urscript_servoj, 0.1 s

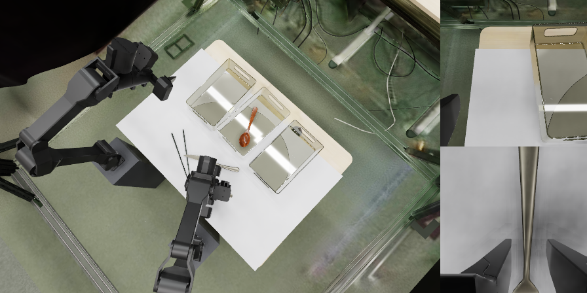R joints 33 82 44 -53 8 91, 190 -135 35, 7 -12 -99, -85 -53 0, 23. L joints 0 71 74 -45 1 0, 355 229 278, 75 -1 -66, 0 -100 0, 86. Camera 207 -166 983, 14 13 -98, 70 -71 0
servoj([0.5759, 1.4233, 0.7686, -0.9203, 0.1413, 1.5875]) # right
rq_move(188) # right
servoj([0.0081, 1.2382, 1.2989, -0.7808, 0.0115, 0.0032]) # left
rq_move(0) # left

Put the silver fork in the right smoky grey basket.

servoj([0.5714, 1.4579, 0.7257, -0.8427, 0.1414, 1.5858]) # right
rq_move(186) # right
